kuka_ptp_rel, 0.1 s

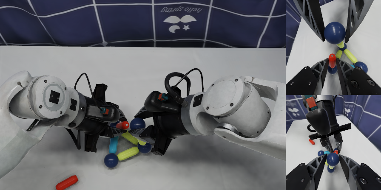R joints -13 -43 -13 -102 63 22 15, 410 18 118, 18 69 -70, 97 -26 0, 34. L joints 56 -51 -42 -90 8 14 -62, 435 61 60, 13 -57 -81, -96 14 -25, 18. Camera 104 6 815, 48 1 -88, 1 -100 0

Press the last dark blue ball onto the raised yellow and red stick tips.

R: PTP_REL {A1 -0.37, A2 -0.18, A3 -0.19, A4 0.36, A5 -0.24, A6 -0.40, A7 -0.05}
R: GRIP(20.3)
L: GRIP(3.9)
